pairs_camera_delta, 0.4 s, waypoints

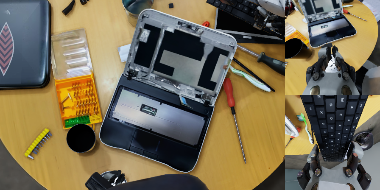R 318 -219 1129, 10 -2 100, 45 -89 -6, 94. L -61 211 1141, 56 -63 54, 78 62 -10, 0. Camera 1248, 0 -21 -98

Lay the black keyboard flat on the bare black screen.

R: position x=+32 y=-11 z=+115 rotation rx=-0.4 ry=+0.5 rz=+0.0 grip=-16
